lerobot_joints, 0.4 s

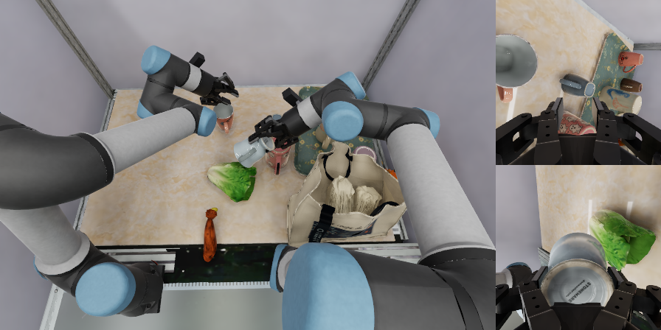R joints -194 -99 120 -86 -47 -29, 377 -84 260, -14 74 -65, 2 -66 -75, 66. L joints -207 -70 107 -159 -120 -52, 591 10 222, 18 -65 -73, 20 -71 68, 34. Camera -7 -45 909, 44 0 -90, -2 -100 -1
{"right_j1.pos": -193.6, "right_j2.pos": -98.8, "right_j3.pos": 119.8, "right_j4.pos": -85.6, "right_j5.pos": -46.6, "right_j6.pos": -28.7, "right_grip.pos": 78, "left_j1.pos": -207.4, "left_j2.pos": -69.6, "left_j3.pos": 106.5, "left_j4.pos": -159.1, "left_j5.pos": -120.0, "left_j6.pos": -52.2, "left_grip.pos": 41}

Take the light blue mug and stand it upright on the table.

{"right_j1.pos": -195.4, "right_j2.pos": -82.7, "right_j3.pos": 100.0, "right_j4.pos": -58.2, "right_j5.pos": -34.7, "right_j6.pos": -51.5, "right_grip.pos": 31, "left_j1.pos": -203.2, "left_j2.pos": -66.3, "left_j3.pos": 113.8, "left_j4.pos": -195.9, "left_j5.pos": -136.5, "left_j6.pos": -65.9, "left_grip.pos": 40}
